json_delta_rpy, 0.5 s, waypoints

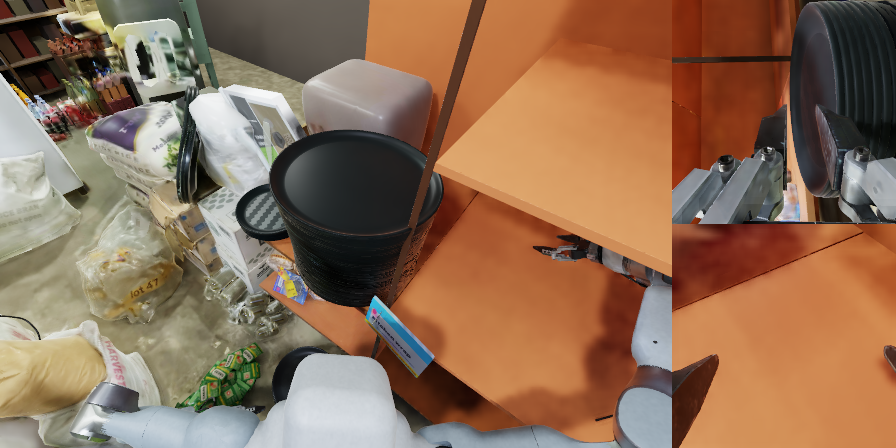R 537 -575 605, 69 42 -59, 49 -87 -5, 101. L 157 268 63, 32 -94 -14, -6 13 -99, 18. Camera -70 2 1305, 67 4 -74, 7 -100 1

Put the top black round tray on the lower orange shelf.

{"left": {"position": {"x": -8.9, "y": -1.1, "z": -8.6}, "rotation": {"roll": 0.7, "pitch": -0.6, "yaw": -1.8}, "grip": 0.17}}
